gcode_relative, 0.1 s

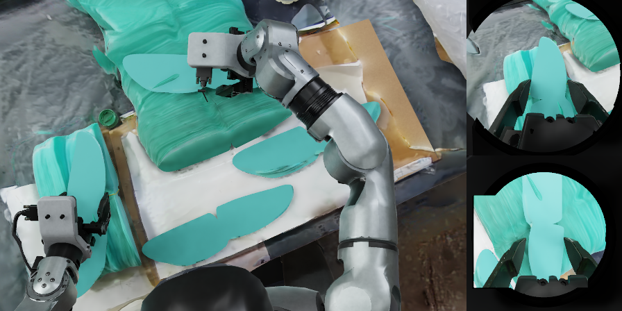R 385 -72 56, 17 43 -89, 94 -34 1, 63. L 246 194 60, 72 -24 -65, -31 -95 1, 62. Camera 147 -45 854, 12 -1 -99, -28 -96 -3

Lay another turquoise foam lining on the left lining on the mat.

T1 G91 G1 X-0.2 Y-0.5 Z1.7 A0.1 B0.1 C0.2 S54.8
T2 G91 G1 X-0.4 Y-3.0 Z1.8 A-0.1 B-0.1 C-0.7 S54.5
